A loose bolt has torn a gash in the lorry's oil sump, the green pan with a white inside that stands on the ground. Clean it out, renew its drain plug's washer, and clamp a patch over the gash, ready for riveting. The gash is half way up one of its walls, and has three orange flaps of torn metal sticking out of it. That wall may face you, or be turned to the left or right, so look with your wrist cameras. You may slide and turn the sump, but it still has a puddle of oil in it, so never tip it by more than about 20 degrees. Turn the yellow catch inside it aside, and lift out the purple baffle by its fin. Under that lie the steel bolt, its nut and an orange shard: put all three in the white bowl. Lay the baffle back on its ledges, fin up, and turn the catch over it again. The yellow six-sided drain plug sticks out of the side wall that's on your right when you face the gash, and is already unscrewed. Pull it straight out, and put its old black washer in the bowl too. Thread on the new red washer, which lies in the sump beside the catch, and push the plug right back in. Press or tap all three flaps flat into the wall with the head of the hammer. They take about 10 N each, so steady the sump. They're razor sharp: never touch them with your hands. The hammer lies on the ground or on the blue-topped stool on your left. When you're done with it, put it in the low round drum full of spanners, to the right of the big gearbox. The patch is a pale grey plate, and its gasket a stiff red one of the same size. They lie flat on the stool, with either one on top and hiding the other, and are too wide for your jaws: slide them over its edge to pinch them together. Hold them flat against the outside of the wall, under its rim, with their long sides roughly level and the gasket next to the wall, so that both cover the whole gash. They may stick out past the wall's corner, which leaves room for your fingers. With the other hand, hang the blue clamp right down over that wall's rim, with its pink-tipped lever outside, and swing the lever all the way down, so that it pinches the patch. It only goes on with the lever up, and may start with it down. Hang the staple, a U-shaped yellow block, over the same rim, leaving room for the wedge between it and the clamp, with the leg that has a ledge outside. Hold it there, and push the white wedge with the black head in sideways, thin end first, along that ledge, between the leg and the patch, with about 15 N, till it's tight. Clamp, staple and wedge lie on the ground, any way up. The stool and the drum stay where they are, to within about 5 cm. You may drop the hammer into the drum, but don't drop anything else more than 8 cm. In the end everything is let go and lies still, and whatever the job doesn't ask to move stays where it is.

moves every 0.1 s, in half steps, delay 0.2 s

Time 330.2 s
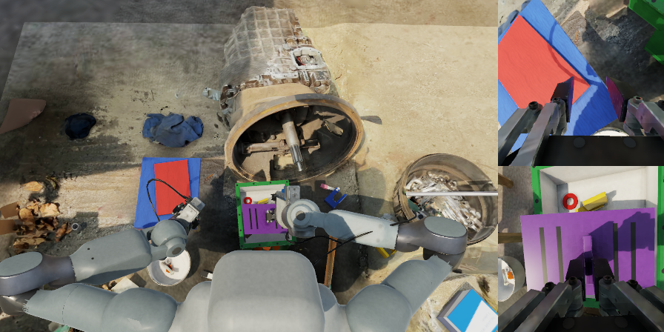C568 R510840339471593523596528508008e616747295 L446830346509585552575529441037e365729270

L504502515499512502500
L505506513497510501500
L513508515496514500500
L515506525497516501500
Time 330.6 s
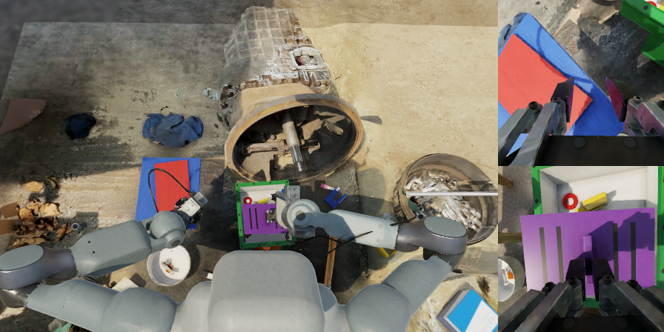C568 R510840339471593523596528508008e616747295 L449831349514586549569527432037e366728274

L513508524497518501500e508486530
L506506516497512501500e506482525
L501504516499508502500
L509506513497512501500
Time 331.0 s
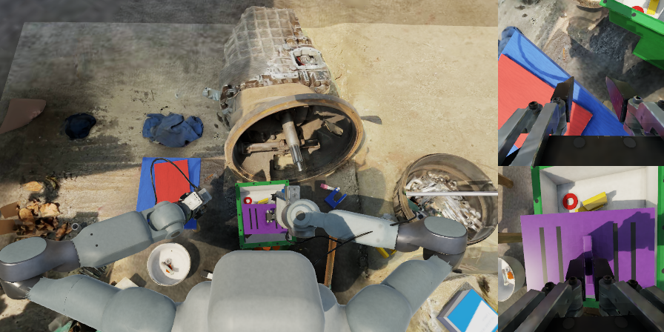C568 R510840339471593523596528508008e616747295 L452832354520587545560526424037e367727278

L510506516497512501500
L505506518497510501500
L505506513498510499500e507482523
L505504513500510500500e508478526
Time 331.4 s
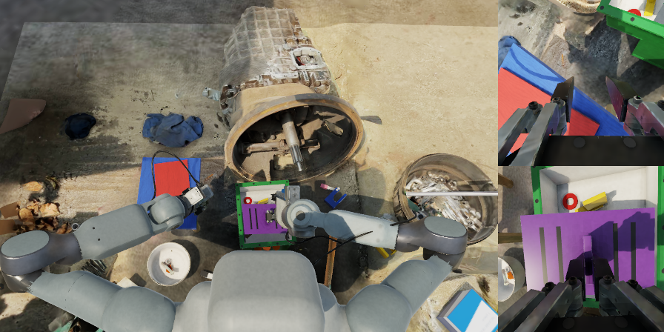C568 R510840339471593523596528508008e616747295 L455833356524588542554524419037e368725282

L501504507499508502500
L503504508497506501500
L503506508497506501500
L502504510499506502500
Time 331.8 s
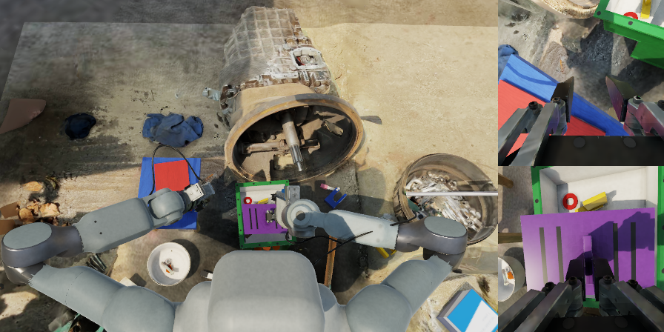C568 R510840339471593523596528508008e616747295 L456833358527588539549523416037e369723286

L502504505499506502500e508482520
L504504506500506500500e509478522
L501504507500506500500
L499506506497506501500
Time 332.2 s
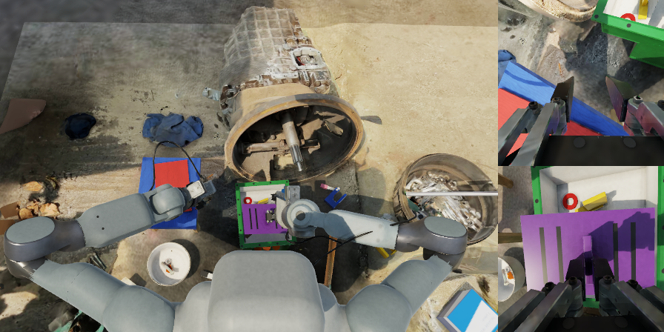C568 R510840339471593523596528508008e616747295 L458834360529588538545523414037e371721289

L503504508497506501500
L505502509499506502500
L504504506500506500500
L502504505498506499500e510480520
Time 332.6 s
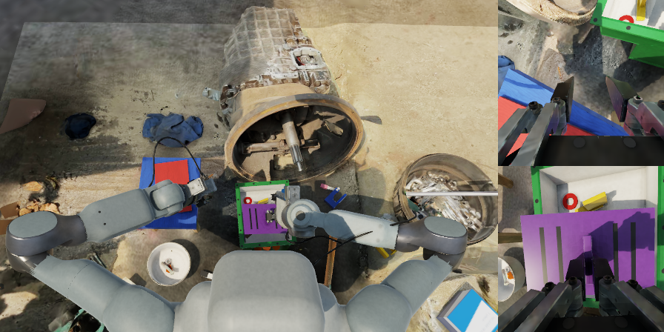C568 R510840339471593523596528508008e616747295 L459834361530588536541522411037e372719292

L499506506497506501500e513478524
L498502508
L496504503
L496504498
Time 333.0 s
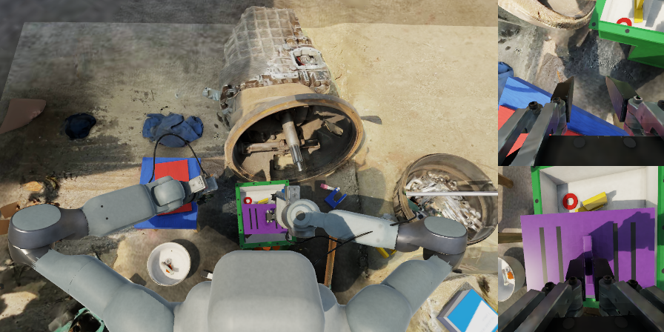C568 R510840339471593523596528508008e616747295 L460834363531589534538521410037e373717294

L499502497
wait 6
R500506500
R500512500
R501516498
R502518496
R501516498
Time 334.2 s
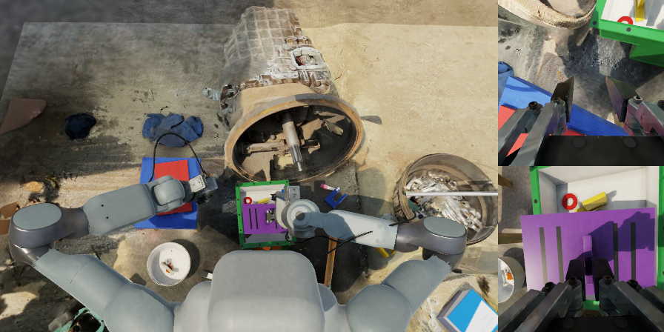C568 R510842339471593523596528508008e616747295 L460835362531589534538521410037e374717295

R503516499
R503516499
R503516499
R501516498
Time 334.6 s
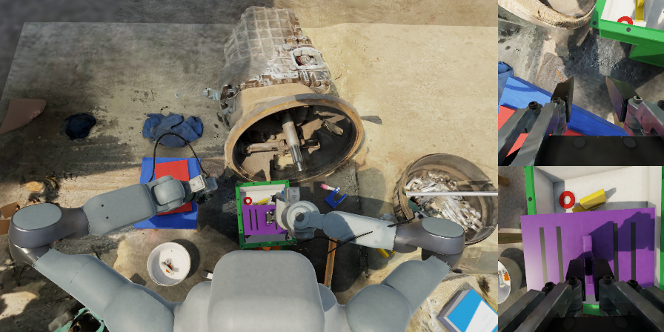C568 R511844339471593523596528508008e615748295 L460835362531589534538521410037e374717295

R503516499
R504516497
R503516499
R501516498
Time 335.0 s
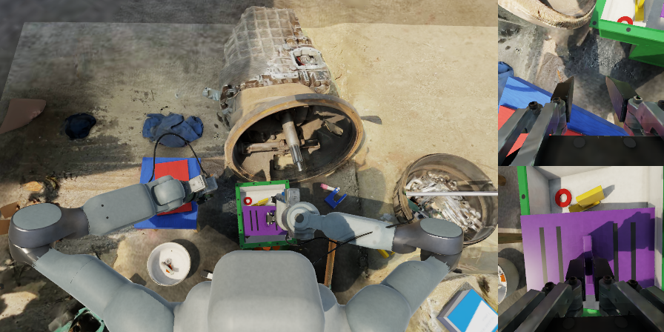C568 R511847339471593523596528508008e615749295 L460835362531589534538521410037e374717295

R501516498e497514492
R501516498e497514492
R499516497
R498514499499500497493
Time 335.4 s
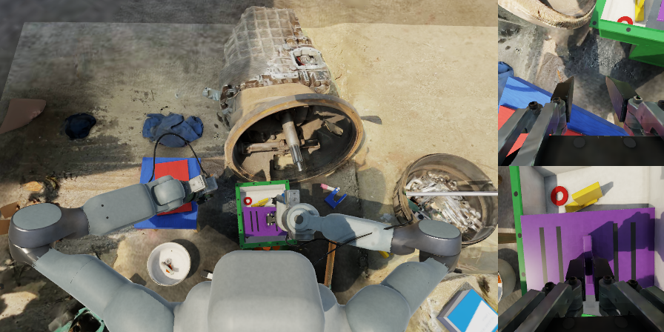C568 R511850339471593523596528508008e614751294 L460835362531589534538521410037e374717295

R498514499
R498516499500500496493
R501516498501500494493
R499516497500500491493
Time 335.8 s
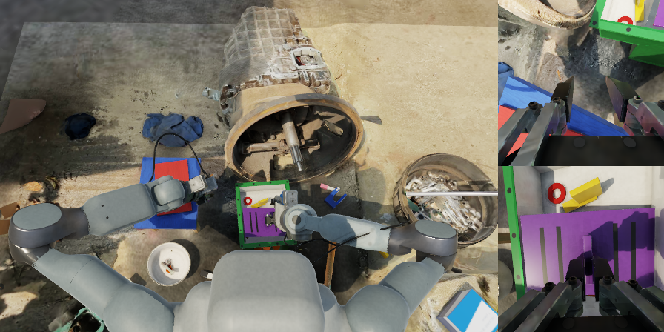C568 R511853339473593523596526508008e612753295 L460835362531589534538521410037e374717295

R498516499502500487493
R496516498502500487493
R496514498502498487493
R498514499502500487493
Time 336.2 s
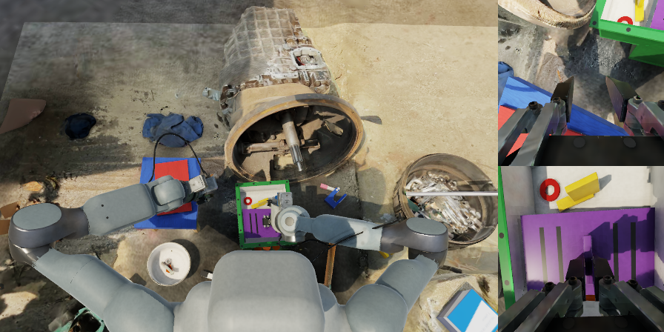C568 R510856339480595524598518508008e608756298 L460835362531589534538521410037e374717295

R497514501502500487493
R497516501502500487493
R497514501501500489493e473520505
R500514500499500493493e482518500
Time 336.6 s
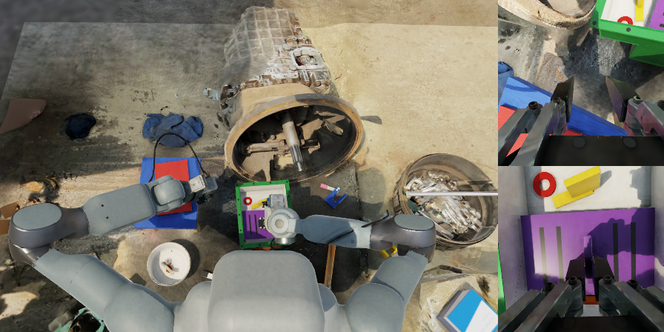C568 R509859339490596525599508508008e602759301 L460835362531589534538521410037e374717295

R501516498
R502516501502500496493
R500516500
R499510497
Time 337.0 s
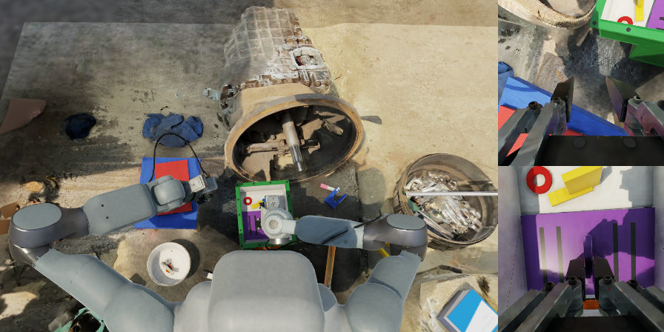C568 R509862339493596525600505508008e599761301 L460835362531589534538521410037e374717295

R503504499
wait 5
R501502498498500499540 L510504498
R501502498498500499540 L521508497498500499500
R500500500500498500532 L529510496496500498500
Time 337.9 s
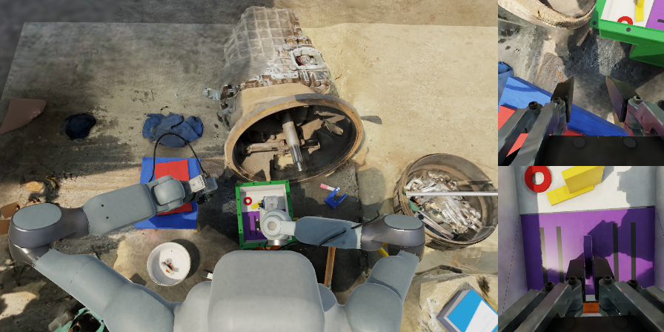C568 R509863339493597525600505508015e598762301 L460835362531589534538521410037e374717296

R500500500500498500513 L527508500496500498500
L524510501
L524510501496498498500e520496527
L525510499e522492528
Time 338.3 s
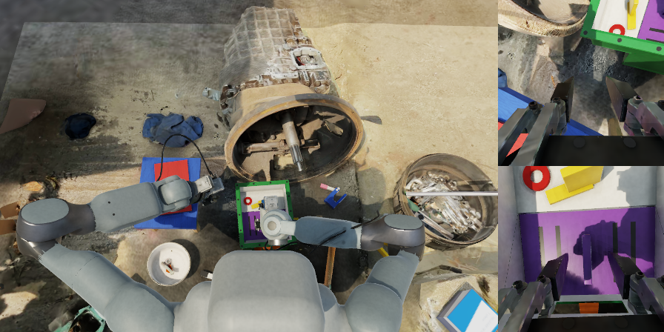C568 R509863339493597525599505509047e598762301 L467837361533589531538518409037e378718300

L520504505498500499500
L519506502
L523508502499500497500
L527510500497500496500
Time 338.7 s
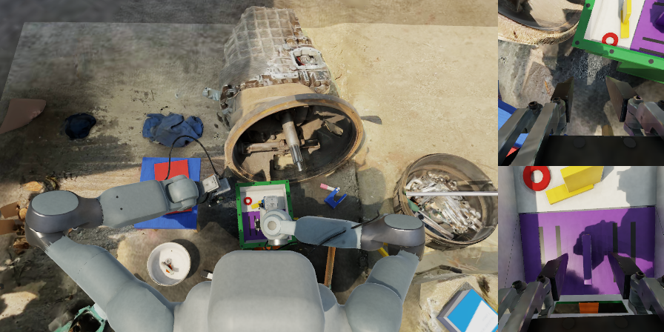C568 R509863339493597525599505509047e598762301 L471838361533590529538516409037e381718304

L525510499e523496526
L526508501496500498500e525492527
L524508501
L522508506498498499500
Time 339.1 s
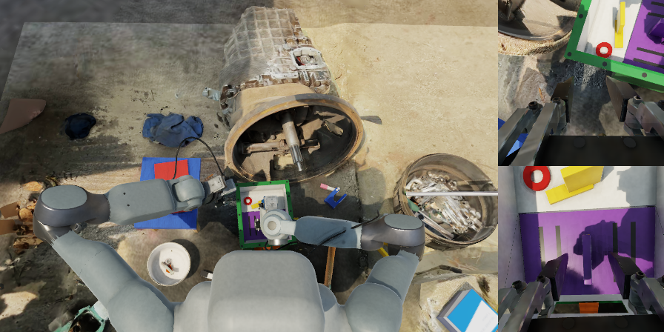C568 R509863339493597525599505509047e598762301 L478841360535590527538512408037e385719309

L521508501
R502488496 L521508501496500498500
R503476495 L524508501e525494523
R501470494 L524510501496498498500e526492524
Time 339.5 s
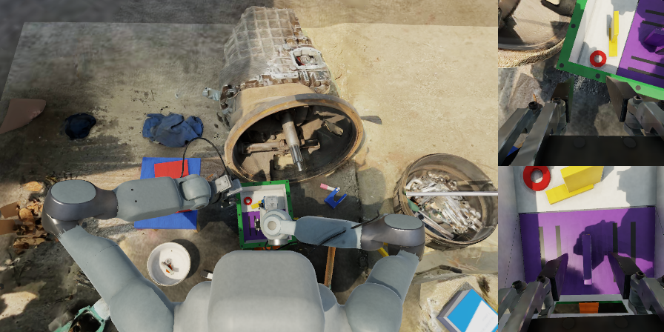C568 R510862339493597525600504509047e599761301 L482842359536590525538510408037e388720312

R498468495 L523508502
R499468493 L522508506498500499500
R498468495 L526510501
R499470493 L524510501496498498500
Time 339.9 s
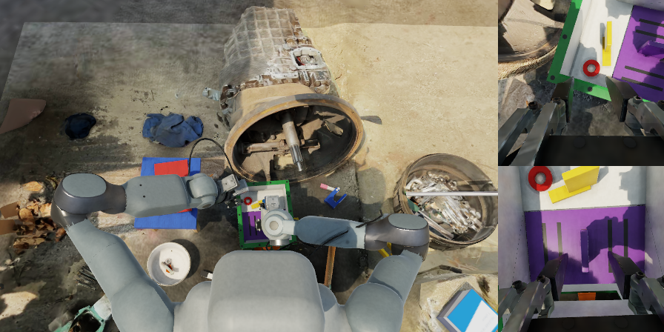C568 R510857337494597525599504509047e601760301 L488844359537590523538508408037e393720316

R500474496 L522508500
R504476497501496503500 L521508501497500496500e524494518
R506478501503494504500 L525508499e528494520
R509480500502492505500 L521508503498500499500
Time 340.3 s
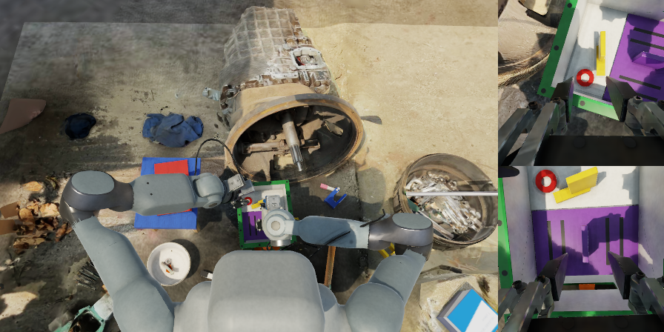C568 R511852336493597525599505510047e603757301 L494846358539590520538505408037e397722319

R508480497502492505500 L525508503
R511480501503492504500 L526510501496498498500
R507480499502490505500 L527510500
R510480498502492505500 L526510501496500498500
